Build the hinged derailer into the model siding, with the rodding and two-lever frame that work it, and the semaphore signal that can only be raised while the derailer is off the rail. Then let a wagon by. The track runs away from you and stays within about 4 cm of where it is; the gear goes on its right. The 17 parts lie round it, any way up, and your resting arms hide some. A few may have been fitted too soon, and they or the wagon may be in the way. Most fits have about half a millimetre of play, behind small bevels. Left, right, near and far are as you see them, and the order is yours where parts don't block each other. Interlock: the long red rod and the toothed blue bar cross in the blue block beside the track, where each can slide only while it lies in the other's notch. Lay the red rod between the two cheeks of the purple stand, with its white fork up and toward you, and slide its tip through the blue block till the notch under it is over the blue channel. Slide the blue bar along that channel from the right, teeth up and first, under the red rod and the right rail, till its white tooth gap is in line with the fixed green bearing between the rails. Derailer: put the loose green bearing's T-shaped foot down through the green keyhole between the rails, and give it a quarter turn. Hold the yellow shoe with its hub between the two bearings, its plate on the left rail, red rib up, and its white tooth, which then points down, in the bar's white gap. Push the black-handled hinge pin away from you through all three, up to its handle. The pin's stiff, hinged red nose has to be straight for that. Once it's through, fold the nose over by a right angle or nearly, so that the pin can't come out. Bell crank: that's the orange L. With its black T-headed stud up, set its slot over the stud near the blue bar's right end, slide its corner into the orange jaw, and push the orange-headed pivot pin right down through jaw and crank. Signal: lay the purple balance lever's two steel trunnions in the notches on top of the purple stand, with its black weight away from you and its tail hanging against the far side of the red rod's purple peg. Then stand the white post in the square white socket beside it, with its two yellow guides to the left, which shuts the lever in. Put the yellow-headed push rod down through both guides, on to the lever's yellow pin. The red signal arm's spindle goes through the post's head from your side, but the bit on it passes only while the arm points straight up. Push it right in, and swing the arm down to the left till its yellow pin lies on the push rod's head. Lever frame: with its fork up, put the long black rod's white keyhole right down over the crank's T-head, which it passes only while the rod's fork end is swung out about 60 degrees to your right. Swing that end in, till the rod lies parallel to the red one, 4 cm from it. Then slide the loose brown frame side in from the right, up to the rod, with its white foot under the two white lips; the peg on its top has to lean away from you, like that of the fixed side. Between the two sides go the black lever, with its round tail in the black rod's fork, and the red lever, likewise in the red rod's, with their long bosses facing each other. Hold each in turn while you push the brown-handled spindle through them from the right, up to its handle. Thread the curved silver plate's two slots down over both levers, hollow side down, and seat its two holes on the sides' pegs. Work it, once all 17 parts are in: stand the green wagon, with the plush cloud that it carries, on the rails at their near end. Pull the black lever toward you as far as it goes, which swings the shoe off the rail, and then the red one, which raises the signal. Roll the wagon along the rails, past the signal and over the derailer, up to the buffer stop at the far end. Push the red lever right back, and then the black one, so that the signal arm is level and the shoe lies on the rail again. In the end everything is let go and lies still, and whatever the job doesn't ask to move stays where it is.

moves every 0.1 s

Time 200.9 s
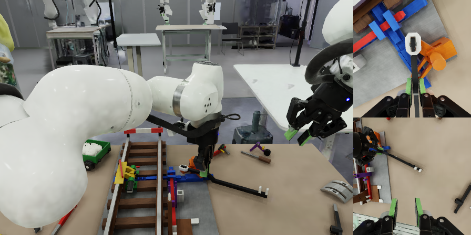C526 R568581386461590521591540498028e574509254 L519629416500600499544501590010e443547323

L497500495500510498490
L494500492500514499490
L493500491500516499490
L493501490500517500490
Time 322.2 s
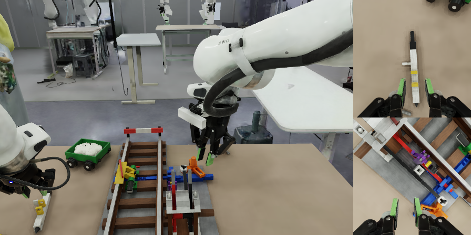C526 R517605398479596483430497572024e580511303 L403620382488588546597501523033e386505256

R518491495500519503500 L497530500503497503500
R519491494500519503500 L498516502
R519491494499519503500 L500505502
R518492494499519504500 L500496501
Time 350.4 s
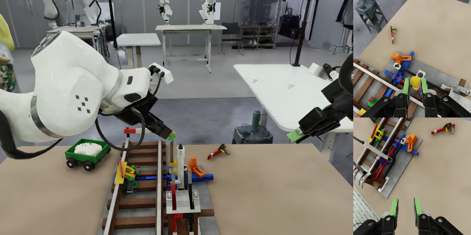C526 R568580386435573521569545556024e596507256 L493582395558572538554501416018e385504287

L501504501
L500503501
L500504500
L500505500
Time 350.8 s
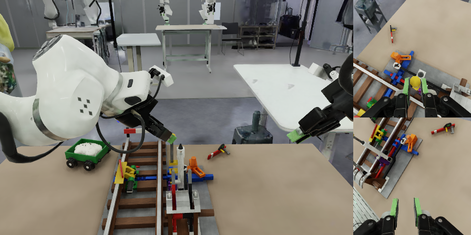C526 R568580386435573521569545556024e596507256 L493584395558572538554501416018e386504288

L500505500
L500503501
hold
hold
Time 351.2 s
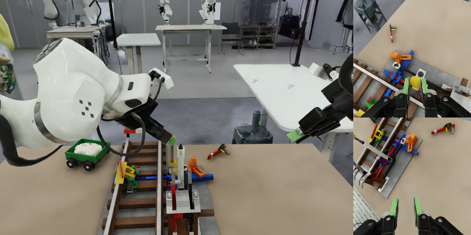C526 R568580386435573521569545556024e596507256 L493585395558572538554501416018e386504288

hold
L500503500
L500507500
L500510500
L500509500
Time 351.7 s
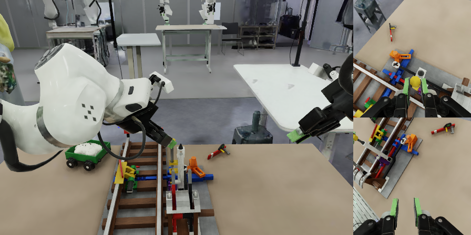C526 R568580386435573521569545556024e596507256 L493588395558572538554501416018e387504289

L500505500
L500504500
L500505500
L500506500
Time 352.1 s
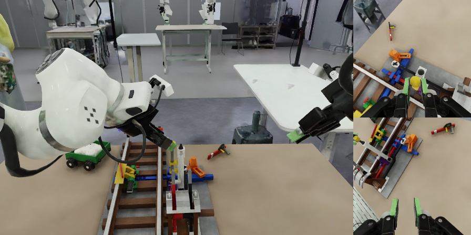C526 R568580386435573521569545556024e596507256 L493589395558572538554501416018e388504289

L500506500
L500505500
L499505500
L500503500
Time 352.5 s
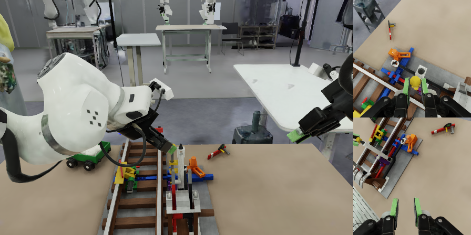C526 R568580386435573521569545556024e596507256 L493591395559571538554501416018e389504290

hold
hold
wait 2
L500505500
L500511500
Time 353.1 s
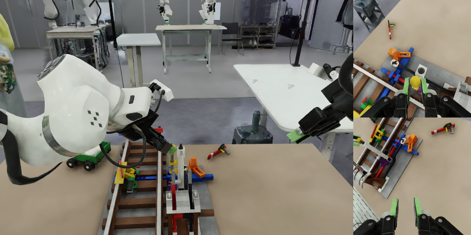C526 R568580386435573521569545556024e596507256 L493593395559572538554501416018e390504290

L500513500
L500511500
L500507500
L499506501
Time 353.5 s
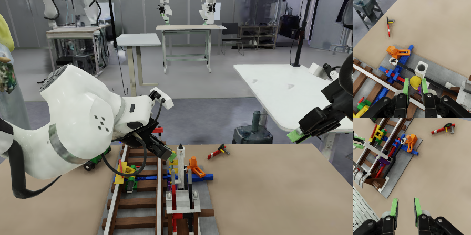C526 R568580386435573521569545556024e596507256 L493597395558572538554501416018e392504292

L500506501
L500505500
L501505500
L500505500
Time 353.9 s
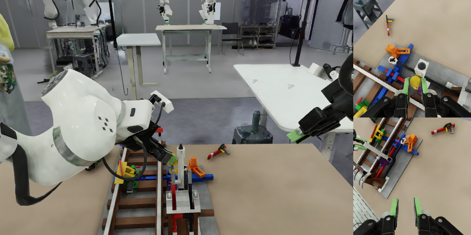C526 R568580386435573521569545556024e596507256 L493599395558571538554501416018e394505292

L500503501
hold
hold
hold
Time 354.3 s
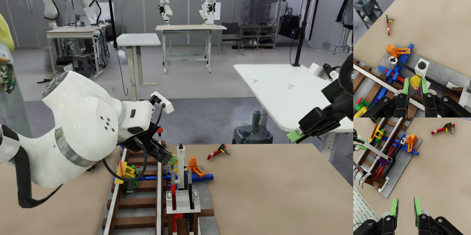C526 R568580386435573521569545556024e596507256 L493600395558571539554501416018e394505292

hold
L500500499500501500514
L500500499500501500512
L500500500500500500512
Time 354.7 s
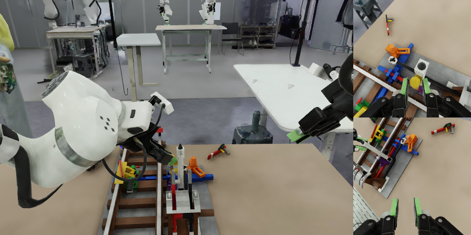C526 R568580386435573521569545556024e596507256 L493600395558571538554501416027e394505292

L500499500500500500506
L495493496
L490487493
L485484490
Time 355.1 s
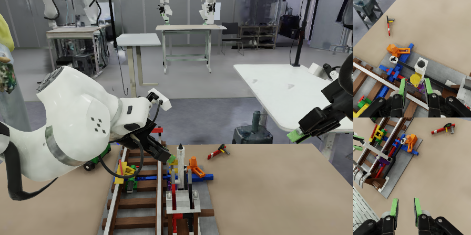C526 R568580386435573521569545556024e596507256 L491596394559571538554501416030e390504291

L485485490
L493493493
L498498497
hold
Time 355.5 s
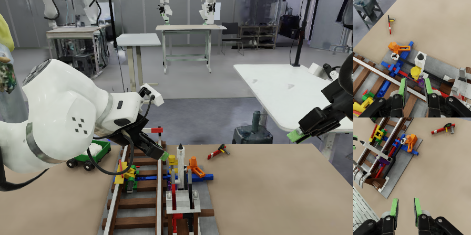C526 R568580386435573521569545556024e596507256 L488594392558572538554501416030e384504288

hold
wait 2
R497505509496503500500 L488497500496496499500
R495509518492506500500 L476495499493493498500
R491514529490508499500 L466493497491492499500
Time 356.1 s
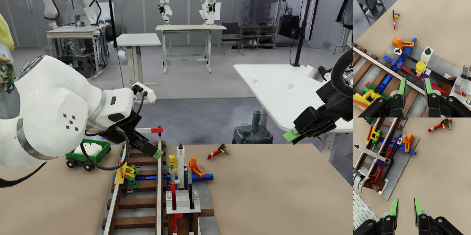C526 R566583391436575520573549548024e596506261 L482592392557573538560494420030e381504286

R491514532489509498500 L465493496490492499500
R491514530489510498500 L467495497490492499500
R492513529489510498500 L467495498490491499500
R492514530489510498500 L466495497491491499500
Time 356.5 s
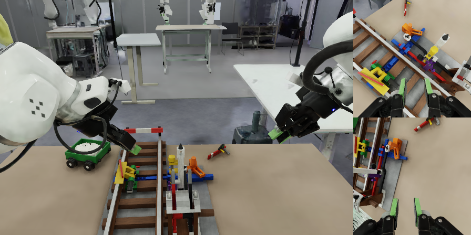C526 R562589403441579516580554528024e594505277 L468590392554577534570481431030e373504278

R491514531489510498500 L466495497491491500500
R491515531489511498500 L467495496490491500500
R492515531489511497500 L467494497490490500500
R492514530489510497500 L467493497491490499500
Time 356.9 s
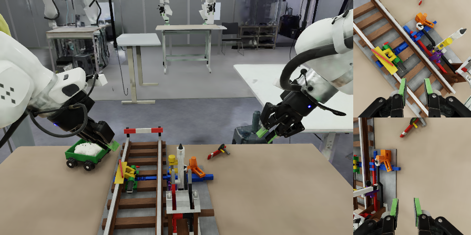C526 R559596415446583512584554505024e592507292 L454587391551580531579471445030e368505271

R491513531490510497500 L466494497491491500500
R491514530490511497500 L466495497491491500500
R492515530490511497500 L466494498491490500500
R492515531490511497500 L466494498492490500500
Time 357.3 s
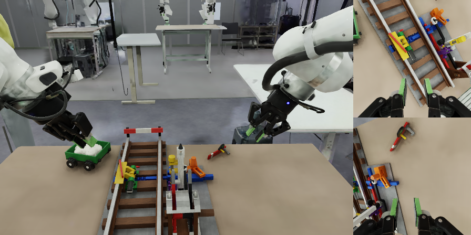C526 R555602427451587508585550483024e589511307 L440585390548584527585464462030e366506265

R492515531490511497500 L466494497491490501500
R491514530490512497500 L466494497491490501500
R491513529490512496500 L467494498491490501500
R492514530491511496500 L466494498492489500500
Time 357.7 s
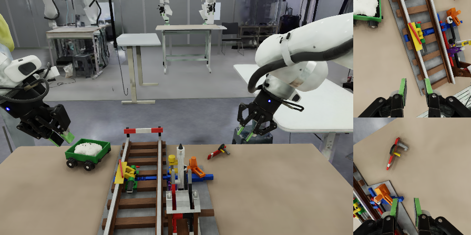C526 R551609439456590504582542461024e587519321 L426583390543587524590460481030e366507261

R493514531491511496500 L466494498492489500500
R493515530491512496500 L468494497493490501500
R493514529491512496500 L471495497493492501500
R495507518495507498500 L484497498496495501500
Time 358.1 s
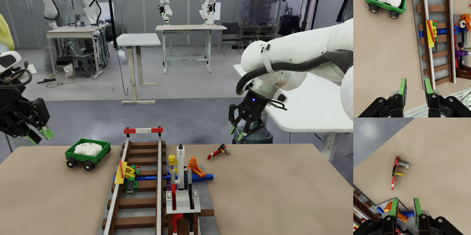C526 R547615451461592501576533444024e583530333 L414581389540589521591459497030e367507258

R497506515496505498500 L494499499
R498506514495507498500
R496509518495506497500
R496509514496504498500 L498501500
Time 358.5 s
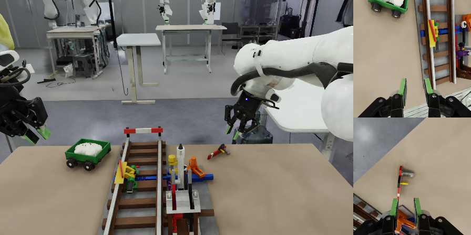C526 R545618456464593498572527436024e581537340 L413580389540589520591460498030e367507258

R499504510497504498500
R500501508497504498500
R499503508498503498500
R498505507498502499500
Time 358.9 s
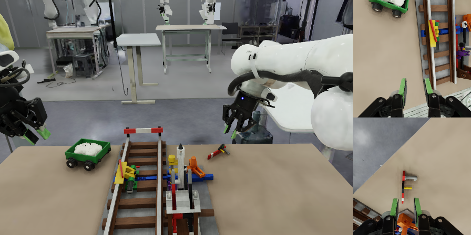C526 R545619460465594497569523431024e580543343 L413581389540589521592460498030e367507258

R499504506498502499500
R500503506498503499500
R500503507498503499500
R501502504
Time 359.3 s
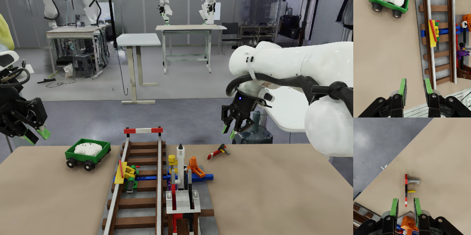C526 R544620462466594496566521428024e580547346 L413581389540589521592460498030e367507258

hold
hold
hold
hold
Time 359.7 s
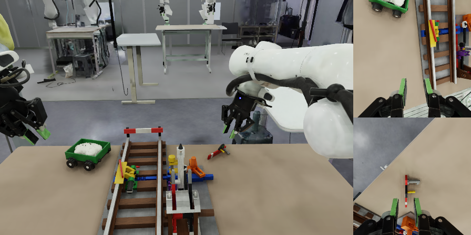C526 R544620462466594496566521428024e580548346 L413581389540589521592460498030e367507258

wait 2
R496509499
R494516499501500499500
R493517500
R495512500
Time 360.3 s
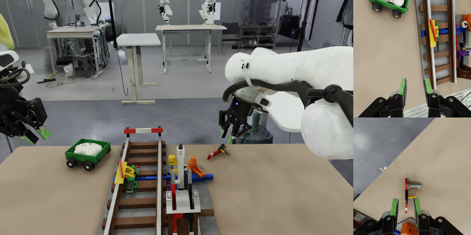C526 R542626462467594496567520428024e579548346 L413581389540589521592460498030e367507258

R498508500
R498509500
R496509500
R496506500
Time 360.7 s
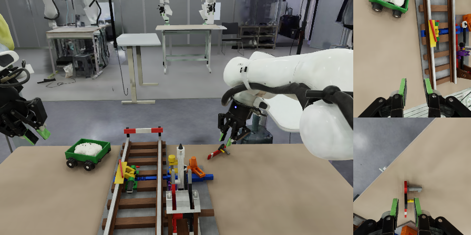C526 R541629461468595496567520428024e578549346 L413581389540589521592460498030e367507258

R497505501
R498507501
R497507501
R497504500
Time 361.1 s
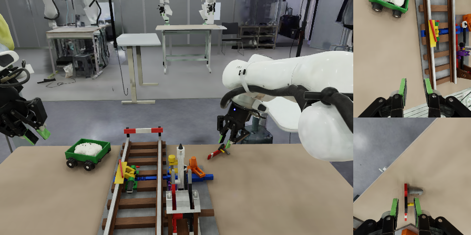C526 R541631462468595496567520428024e578550347 L413581389540589521592460498030e367507258

R498501500
R499500500500500500476
R499500500500500500476
R499500500500500500479
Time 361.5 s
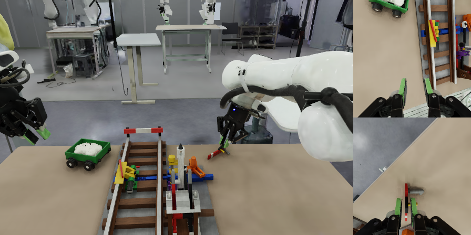C526 R540631462468595496567520428009e578550347 L413581389540589521592460498030e367507258

R499500500500500500488
R500500500500500500495
R500500500500500500495
R499486498500501501495 L507495501497498496491
R497471496 L514491502495497491491
